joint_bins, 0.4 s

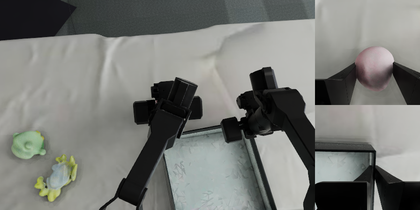R joints 1 129 101 -58 0 -5, 446 -244 70, 7 0 -100, 10 -100 1, 2. L joints -30 151 126 -34 -17 -25, 560 -18 51, 57 0 -82, -1 -100 -1, 50. Camera 204 46 944, 37 -4 -93, -11 -99 0

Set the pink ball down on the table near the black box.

128 128 128 128 128 128 0 128 130 123 136 128 128 132
